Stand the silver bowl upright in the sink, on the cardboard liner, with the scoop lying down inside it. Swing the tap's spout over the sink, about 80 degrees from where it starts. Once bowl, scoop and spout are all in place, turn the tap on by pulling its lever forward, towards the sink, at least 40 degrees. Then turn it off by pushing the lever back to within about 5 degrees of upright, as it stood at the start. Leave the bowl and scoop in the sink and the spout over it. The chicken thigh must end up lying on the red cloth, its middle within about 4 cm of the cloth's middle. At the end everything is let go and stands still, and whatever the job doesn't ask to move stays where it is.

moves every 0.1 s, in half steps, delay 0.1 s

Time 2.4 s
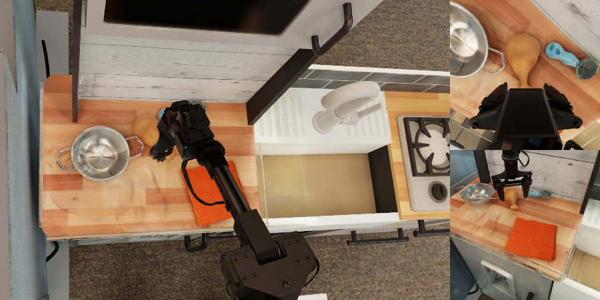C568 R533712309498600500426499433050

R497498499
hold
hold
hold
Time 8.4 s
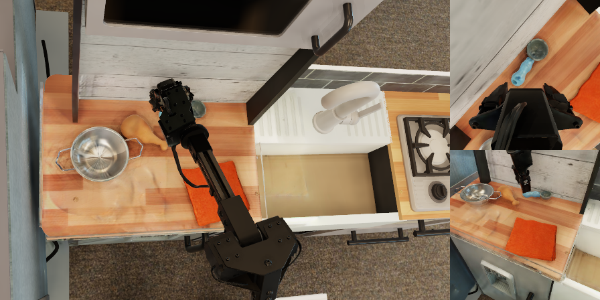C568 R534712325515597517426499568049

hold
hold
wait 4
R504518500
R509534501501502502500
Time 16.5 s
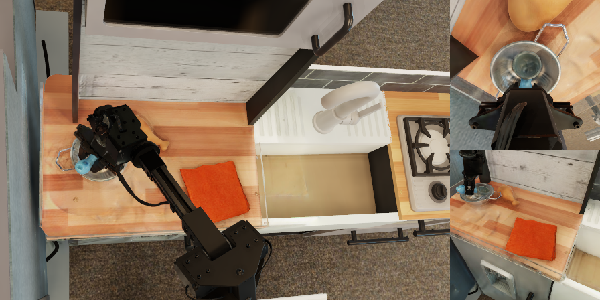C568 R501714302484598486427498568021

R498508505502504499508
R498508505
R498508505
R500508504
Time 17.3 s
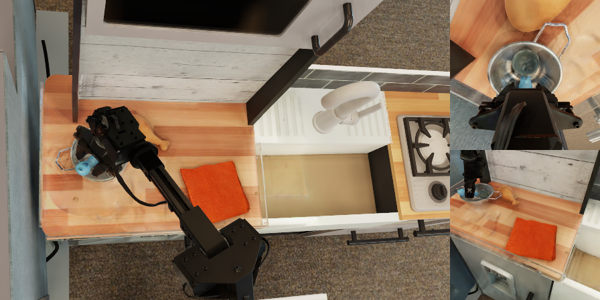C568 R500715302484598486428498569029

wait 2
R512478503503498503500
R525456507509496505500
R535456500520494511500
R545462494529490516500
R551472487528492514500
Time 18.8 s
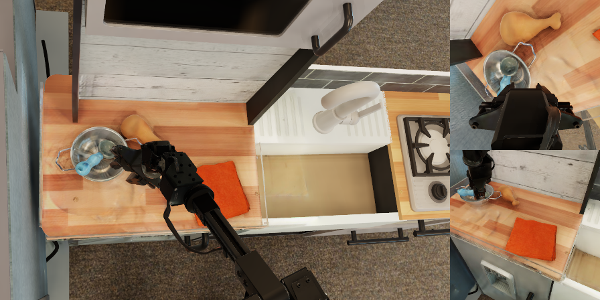C568 R514708299468593517424464553029

R508504499508498503500
R509510496508498503500
R509508496506498504500
R507502497
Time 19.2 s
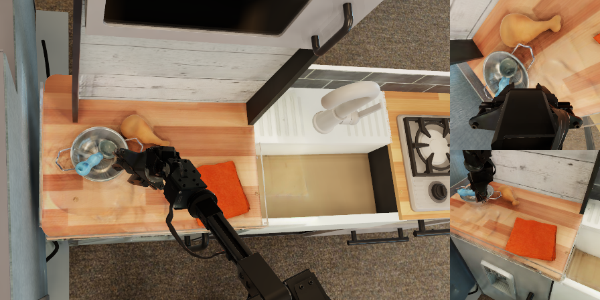C568 R515709299465591522424459550029

R506498498
R506498498
R506496499
R504496498
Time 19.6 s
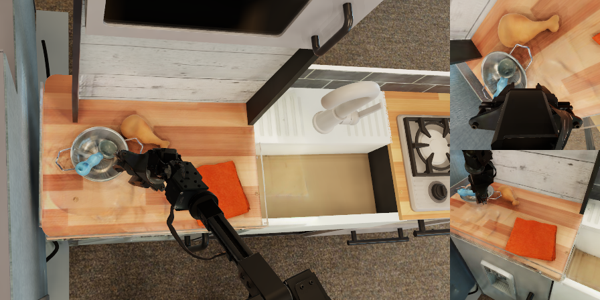C568 R515710298465591522424459550029

R504496498
hold
hold
hold
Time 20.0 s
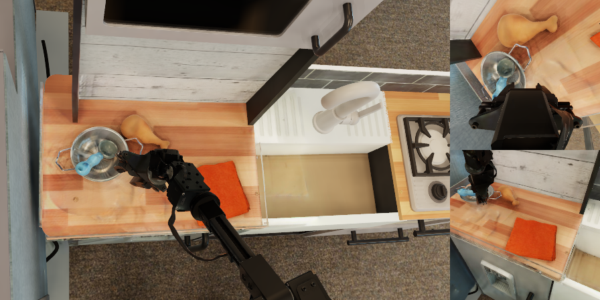C568 R516709298465591522424459550029

hold
R493516505
R484528509
R482534510
R483540507
R487524506
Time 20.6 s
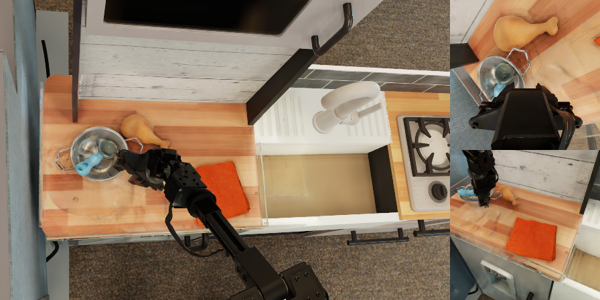C568 R515714300465591523425458551029

R489512500
R491506499
R492504501
R490510502
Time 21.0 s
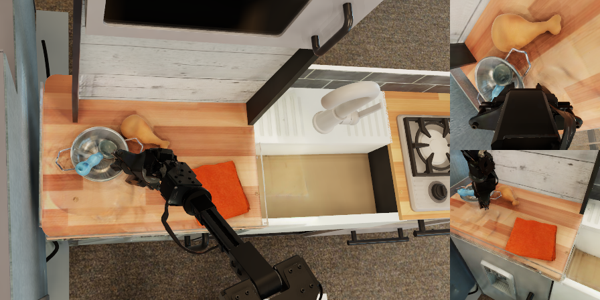C568 R514715300465591522425459551029

R491516504
R494512501500498500471
R496506502500498500471
R496502500500498500485
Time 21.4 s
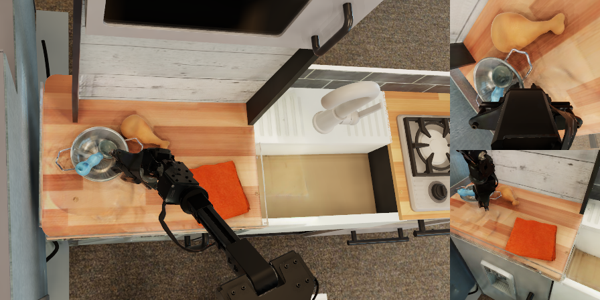C568 R513717301465591523424458550006

R497504499499500498495
R496502502500500500495
R496502500500498500495
R497476499
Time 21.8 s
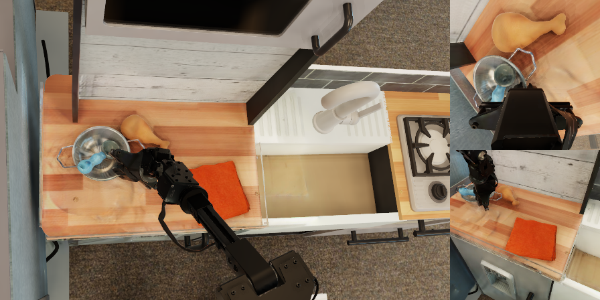C568 R513717301465591523424458550006

R497450499
R498426501
R498404505
R498432505
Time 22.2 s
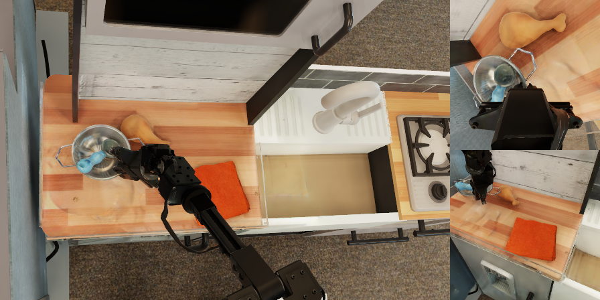C568 R513707300466592520424460551006

R497468503
R500490500
R502492499
R502490499
R502492499
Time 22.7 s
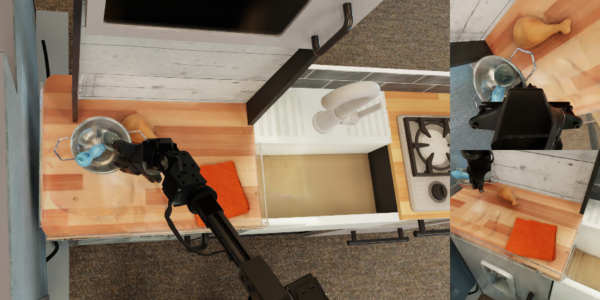C568 R513704301465591522424459550006

R500492500
R500494500
hold
hold
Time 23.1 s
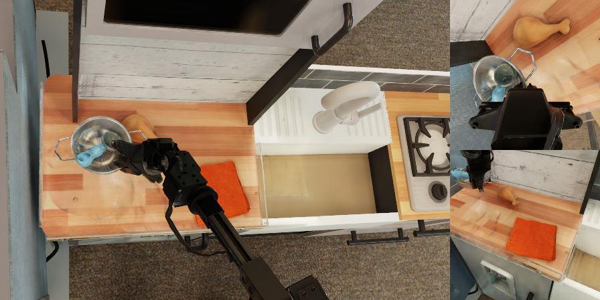C568 R513703301465591522424458550006

hold
R529498503
R560496502500496500495
R554496503
R564500503497504499495
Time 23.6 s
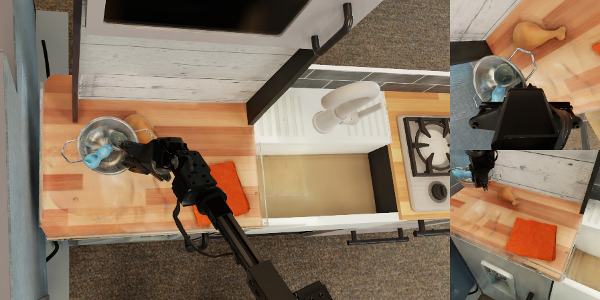C568 R519702301465591523422458547006

R570502500499498498495
R578500499500498500495
R557500501
R559502501498502501495
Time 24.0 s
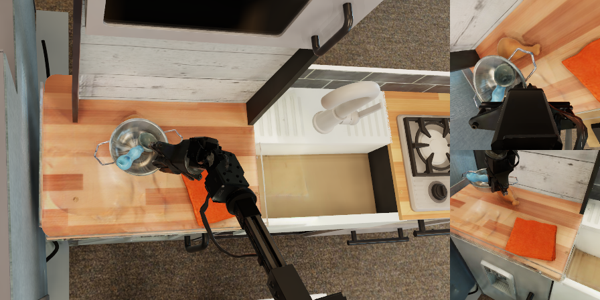C568 R531701302466591523421459545006

R567502499498496501495
R578502499
R559502501
R556500500499502503495
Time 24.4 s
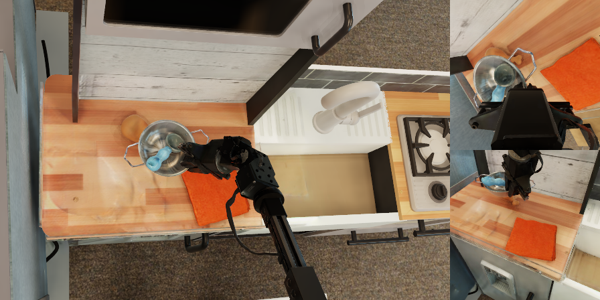C568 R543700302466591521419459543006

R566500497498496501495
R575500498498498501495
R557502501
R558502503501502502495
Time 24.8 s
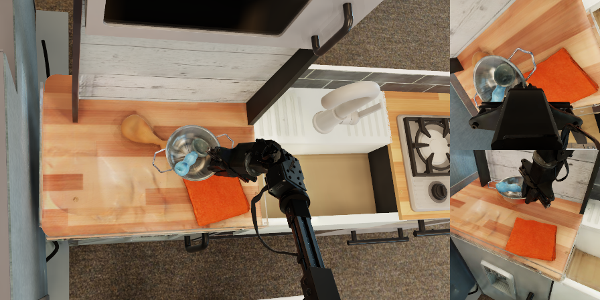C568 R555700301465592519418460541006

R568504501501494502495
R577506502501496502495
R557510501
R554514499497500503495
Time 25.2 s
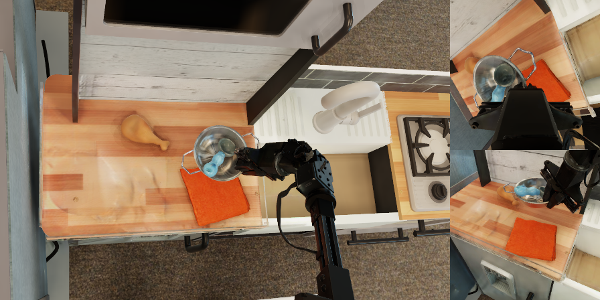C568 R566699301464591520417459537006

R565516498498492505495
R576518500498494505495
R558518499
R555522496498496505495
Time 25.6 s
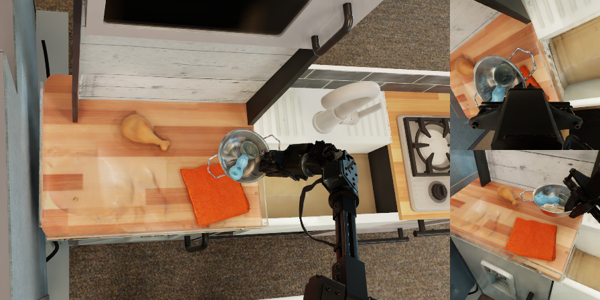C568 R578701301462591518416458533006

R562526493501488508495
R572530495499490509495
R556524493499498507495
R551528493499496507495
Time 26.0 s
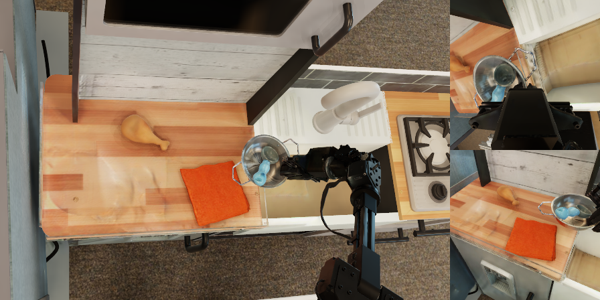C568 R589704301458589516415455526006

R560532492499490509495
R569538492499488509495
R552530489499496507495
R550532489499496507495
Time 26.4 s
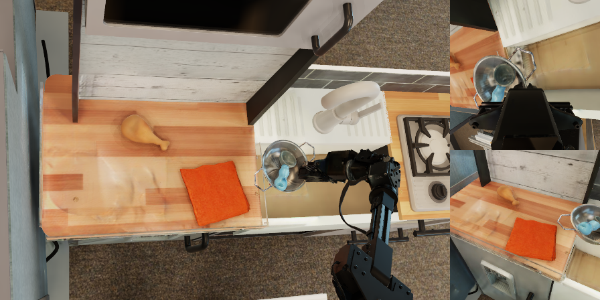C568 R599708300453587514415451520006

R557538491499488509495
R567544493501486508495
R549536488499494507495
R542544491497494503495
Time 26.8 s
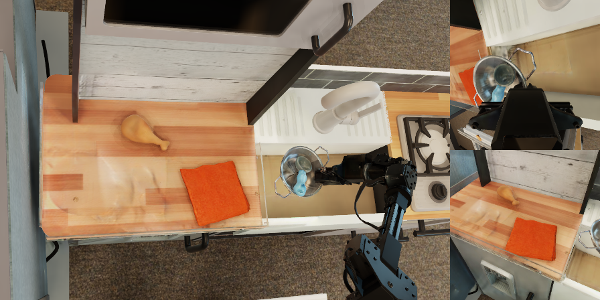C568 R610712300449585511416448512006

R544556496498488501495
R548564501500488500495
R524576500496492495495
R504582500493496490495
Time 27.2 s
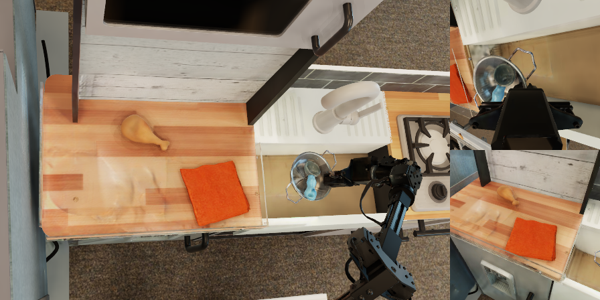C568 R617722300450587506414450506006

R496574506495496489495
R493562503498496494495
R489554505498498496495
R493546503
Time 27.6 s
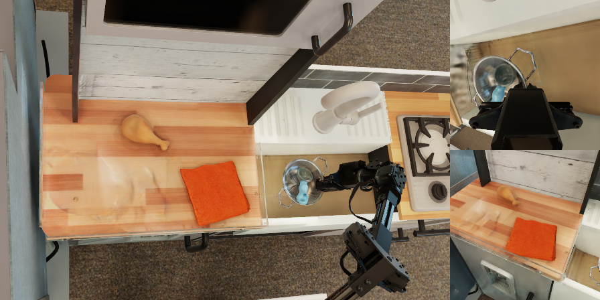C568 R617732301456590504411456506006

R496540500
R497532497
R498526501
R498526501
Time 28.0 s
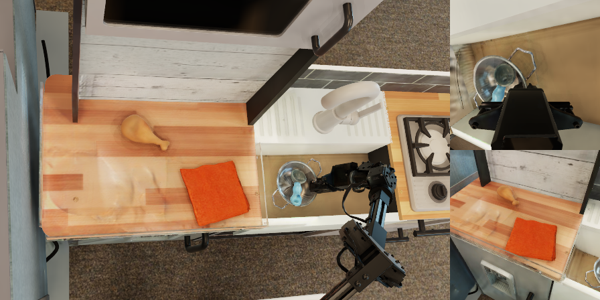C568 R617737301456590504411456507006

R497528499
R497528499
R497528499
R498522501
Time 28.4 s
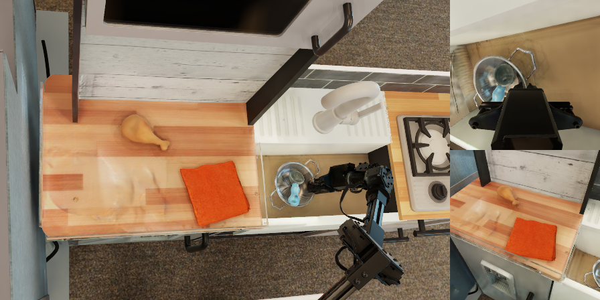C568 R617740301456590504410456507006

R498518501500498500522
R497514499500496500522
R497512499500498500516
R497512497
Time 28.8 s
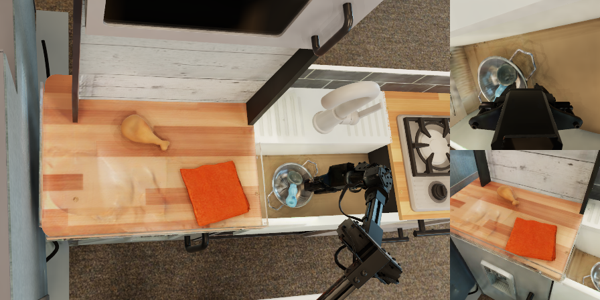C568 R617740301457590504410457507026

R497512497
R497512497
R497508499
R497504499
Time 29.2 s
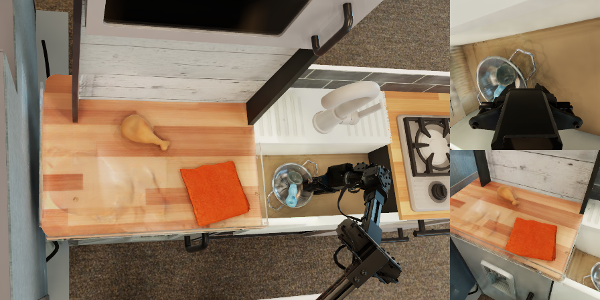C568 R617741301456590503410456507027

hold
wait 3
R503474501497506497500
R505448502494514496500
R497438508489524494500
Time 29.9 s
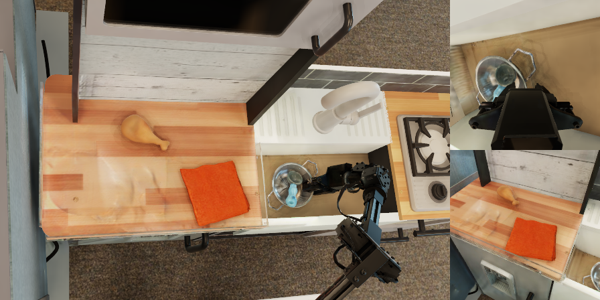C568 R617740301458591503410458510027

R487434514484532494500
R473442514482534495500
R467448514484532494500
R464450513485532491506
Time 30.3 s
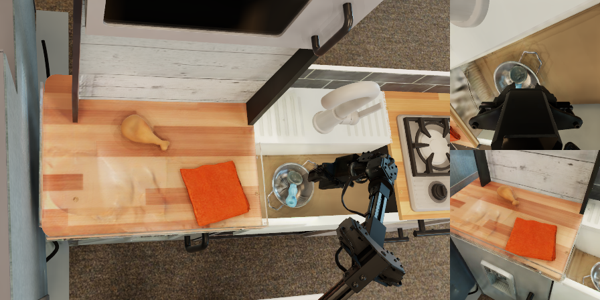C568 R614730305463593502414465537027

R465448515485534491506
R454448515488534492505
R446450517490534491500
R437454516492530491505
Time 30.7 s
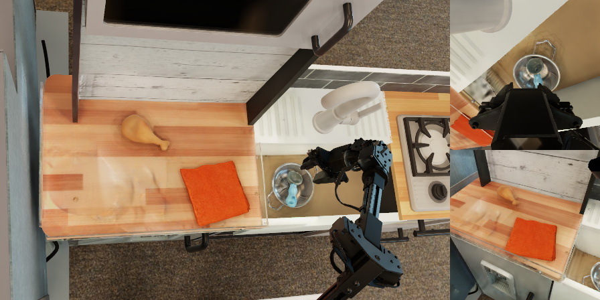C568 R607722307468595500424474559034

R433456516494528492500
R443462514497522493500
R441468510497520493500
R432472510495526493500
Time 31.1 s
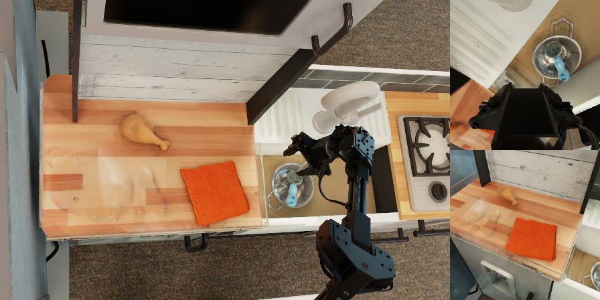C568 R595715310474596501438482576038

R436474508498522494500
R432478510498522494505
R429478507495530493505
R443482505498522494500
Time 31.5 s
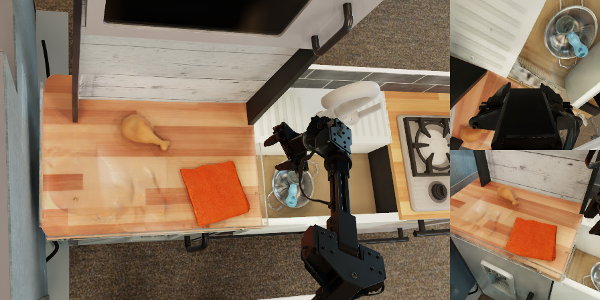C568 R582713312478597501455489588042

R440484506498520494500
R433486505495530493500
R450488504498520494500
R443488505498520494500
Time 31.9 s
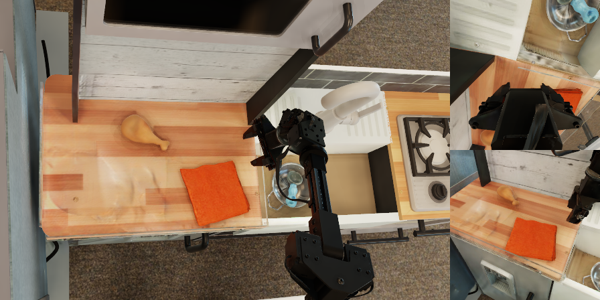C568 R571711314482598501468493594042

R434488504497534493500
R452490501498520496500
R444490500498516496500
R436490504497534493500
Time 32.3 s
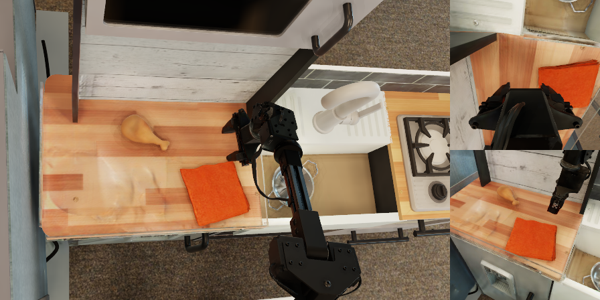C568 R561711314486599500488498599042

R456490504498522494500
R444490502498516496505
R436490504498532494505
R456490504500522496500
